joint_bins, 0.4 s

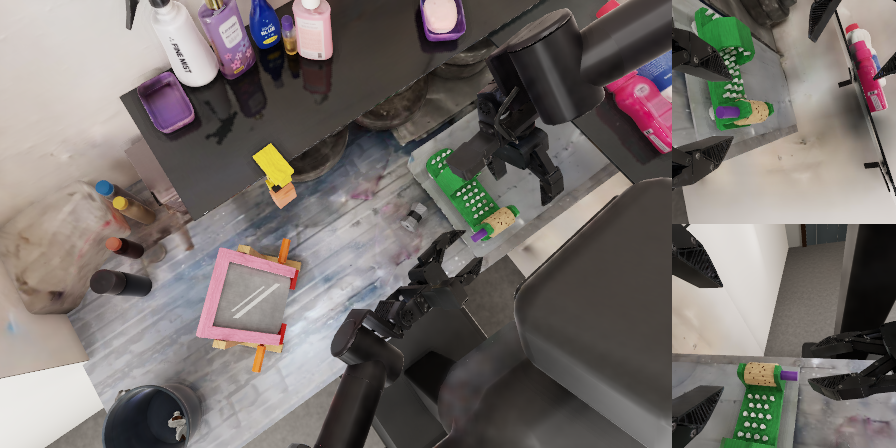R joints -112 -56 134 -136 -41 63 66, 166 -275 228, -58 -13 -80, 81 1 -59, 103. L joints 5 28 -58 -96 -17 -13 -21, 138 -170 101, 9 -95 -31, -97 0 -26, 66. Camera 188 155 950, 18 -12 -98, -56 -83 0

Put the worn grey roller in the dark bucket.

128 128 128 128 128 128 128 255 128 128 128 128 128 128 128 166
